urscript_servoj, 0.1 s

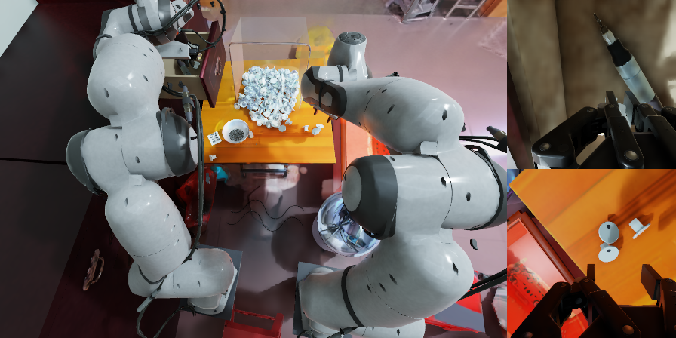R joints -3 22 10 -105 -4 126 38, 633 -138 85, -1 1 -100, 51 86 0, 58. L joints 11 26 7 -80 -7 116 14, 715 403 231, 20 0 -98, -7 100 -1, 17. Camera 67 0 845, 36 12 -92, 16 -98 -7
servoj([-0.0536, 0.3859, 0.1809, -1.8273, -0.0777, 2.1993, 0.6718]) # right
rq_move(89) # right
servoj([0.1877, 0.4506, 0.1181, -1.3945, -0.1215, 2.0322, 0.2398]) # left
rq_move(205) # left

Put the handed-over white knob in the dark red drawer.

servoj([-0.0529, 0.3761, 0.1798, -1.8369, -0.0866, 2.2013, 0.6641]) # right
rq_move(88) # right
servoj([0.1844, 0.5193, 0.1219, -1.3179, -0.1006, 1.9657, 0.2282]) # left
rq_move(255) # left
